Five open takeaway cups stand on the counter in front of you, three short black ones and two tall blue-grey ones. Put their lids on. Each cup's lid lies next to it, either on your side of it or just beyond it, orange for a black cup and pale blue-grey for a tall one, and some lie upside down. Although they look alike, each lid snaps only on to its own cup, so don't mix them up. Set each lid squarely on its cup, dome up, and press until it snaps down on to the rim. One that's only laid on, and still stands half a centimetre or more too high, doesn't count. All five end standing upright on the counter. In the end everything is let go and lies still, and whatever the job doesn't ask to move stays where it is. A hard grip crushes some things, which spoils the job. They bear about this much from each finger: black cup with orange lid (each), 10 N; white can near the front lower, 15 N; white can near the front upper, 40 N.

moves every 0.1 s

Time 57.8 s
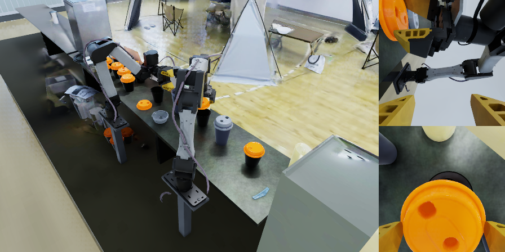C538 R513675526504596529598502480078 L479656540561501421501400500056

R504505499
R504505499
R503505499
R502504499
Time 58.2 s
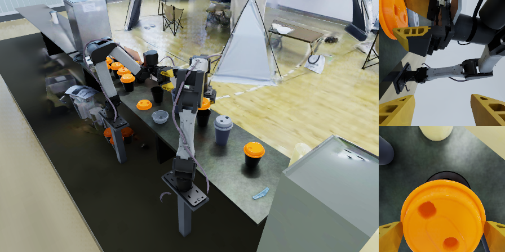C538 R513676526505596528598501479078 L479656540561501421501400500056

R502503499
R501502499
hold
hold
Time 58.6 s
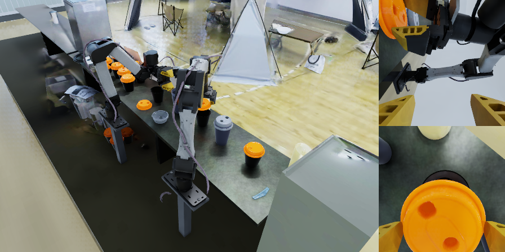C538 R514676526506596527598500479078 L479656540561501421501400500056

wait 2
R504501507498500501500
R508502514496500501500
R507504514497499501500
R503501511
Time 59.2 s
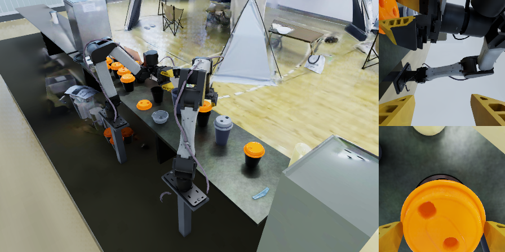C538 R516681528505598520597500477078 L479656540561501421501400500056

R500500506503498500500
R500503506504498500500
R499510502
R498512499
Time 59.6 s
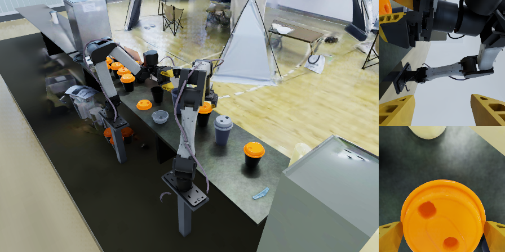C538 R516685529505597522597500477078 L479656540561501421501400500056

R498512499
R498512500
R497517496499498500500
R497521494498498500500
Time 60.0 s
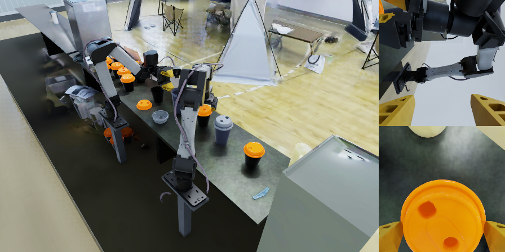C538 R516688529505597525597501477078 L479656540561501421501400500056

R497529492496498501500
R497536490493498501500
R496535489492498502500
R496538488491498502500
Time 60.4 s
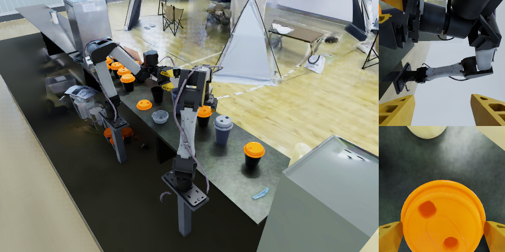C538 R516689529505596527597501477078 L479656540561501421501400500056

R496538488490498502500
R496538488489498502500
R496538488489498502500
R496538488489498502500
R496528491491498502500
R497518493492498501500
R498509496494498501500
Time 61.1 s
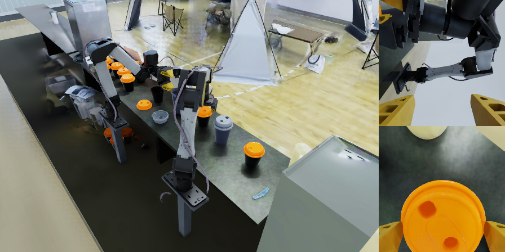C538 R516689529506596527597501477078 L479656540561501421501400500056

R498500499496498501500
R498500500496498501500
R498501500497498500500
R499501500
